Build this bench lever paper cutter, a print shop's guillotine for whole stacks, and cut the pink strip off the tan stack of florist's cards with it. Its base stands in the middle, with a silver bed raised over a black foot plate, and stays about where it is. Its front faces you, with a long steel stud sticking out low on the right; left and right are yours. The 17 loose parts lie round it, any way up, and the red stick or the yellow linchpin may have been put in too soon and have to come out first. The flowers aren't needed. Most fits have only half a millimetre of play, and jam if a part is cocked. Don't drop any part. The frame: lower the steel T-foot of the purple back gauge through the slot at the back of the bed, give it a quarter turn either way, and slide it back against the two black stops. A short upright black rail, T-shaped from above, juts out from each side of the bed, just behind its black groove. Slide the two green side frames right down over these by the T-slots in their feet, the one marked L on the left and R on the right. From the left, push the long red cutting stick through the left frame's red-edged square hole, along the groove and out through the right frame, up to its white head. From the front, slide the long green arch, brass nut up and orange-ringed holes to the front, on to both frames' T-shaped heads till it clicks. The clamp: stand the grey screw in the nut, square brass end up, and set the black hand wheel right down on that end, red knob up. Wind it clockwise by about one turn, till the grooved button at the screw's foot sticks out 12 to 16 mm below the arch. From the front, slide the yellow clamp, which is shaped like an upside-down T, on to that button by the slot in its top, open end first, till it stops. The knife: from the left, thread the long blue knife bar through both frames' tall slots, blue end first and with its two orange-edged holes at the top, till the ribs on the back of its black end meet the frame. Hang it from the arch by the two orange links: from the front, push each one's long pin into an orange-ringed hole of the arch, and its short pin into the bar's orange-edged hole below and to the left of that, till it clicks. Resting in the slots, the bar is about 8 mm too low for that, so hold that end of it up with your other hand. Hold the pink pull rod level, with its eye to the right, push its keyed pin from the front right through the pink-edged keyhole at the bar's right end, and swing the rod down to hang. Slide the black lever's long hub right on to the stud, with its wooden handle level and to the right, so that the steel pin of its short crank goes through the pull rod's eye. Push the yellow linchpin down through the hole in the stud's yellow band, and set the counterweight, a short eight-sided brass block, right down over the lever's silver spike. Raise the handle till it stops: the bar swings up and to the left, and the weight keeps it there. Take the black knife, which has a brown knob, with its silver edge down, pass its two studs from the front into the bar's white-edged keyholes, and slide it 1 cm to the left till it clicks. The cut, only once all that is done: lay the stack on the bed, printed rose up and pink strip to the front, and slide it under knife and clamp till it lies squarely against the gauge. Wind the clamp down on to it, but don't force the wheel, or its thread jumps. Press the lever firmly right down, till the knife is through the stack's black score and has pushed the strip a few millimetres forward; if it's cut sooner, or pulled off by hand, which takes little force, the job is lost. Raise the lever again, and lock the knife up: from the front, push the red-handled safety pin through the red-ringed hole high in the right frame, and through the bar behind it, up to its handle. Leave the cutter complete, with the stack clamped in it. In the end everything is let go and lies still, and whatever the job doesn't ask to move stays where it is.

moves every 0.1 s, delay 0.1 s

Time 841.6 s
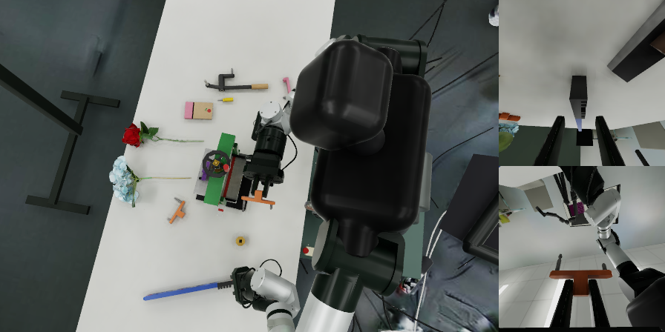C577 R507728280477480405596480480020e568728382 L487799212450587492517501401042e524692181

hold
hold
L495509499
L489517499
L485522498499499500500
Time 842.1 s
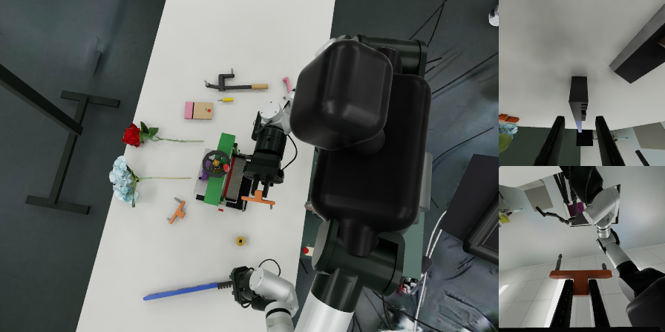C577 R507728280477480405596480480020e568728382 L485801212451587492517500401042e524694182

L484524497
L488519498
L492513498
L497506499
